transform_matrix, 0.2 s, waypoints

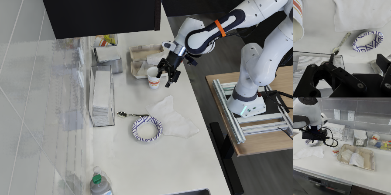R 467 -15 355, 47 32 -82, -35 92 16, 88. Camera 651 839 1284, -8 -63 -77, -99 12 0
matrix: -0.812 -0.349 0.468 0.467 -0.213 0.923 0.320 -0.015 -0.544 0.160 -0.824 0.355; gripper: 0.088

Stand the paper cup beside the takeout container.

matrix: -0.752 -0.377 0.540 0.445 -0.249 0.922 0.297 -0.056 -0.610 0.088 -0.787 0.352
